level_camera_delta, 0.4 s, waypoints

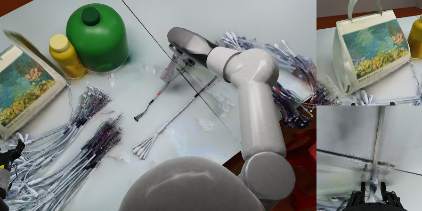R 136 1073 612, 19 95 23, -77 0 63, 32. L -524 922 187, -27 58 77, 94 0 33, 69. Camera 1091, 0 94 35, 100 0 0

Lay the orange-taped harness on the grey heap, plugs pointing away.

R500504500501500499468
